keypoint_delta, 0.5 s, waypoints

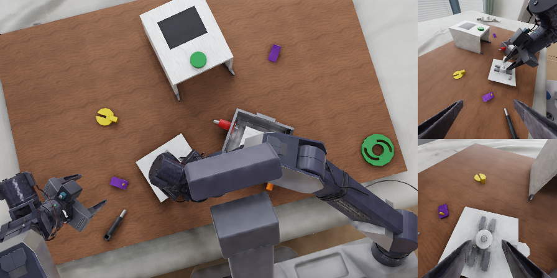R -82 1248 121, -32 89 31, 68 -1 73, 45. L -262 1152 59, 46 79 41, 73 -7 -68, 77. Camera 1342, 0 99 15, 100 0 0

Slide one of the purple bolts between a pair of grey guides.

R538450547518501534533503497 L500500500504499497497500503
